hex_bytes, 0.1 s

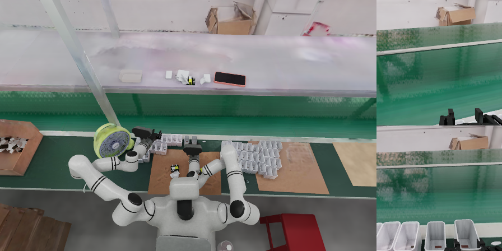R 52 1090 601, 3 48 87, 100 -1 -3, 30. L -181 1014 636, 20 55 81, 97 0 -24, 39. Camera 1146, 1 83 56, 100 -1 0

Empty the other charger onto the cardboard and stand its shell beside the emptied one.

7F17EF82580B81A811FFF800800800800800800603
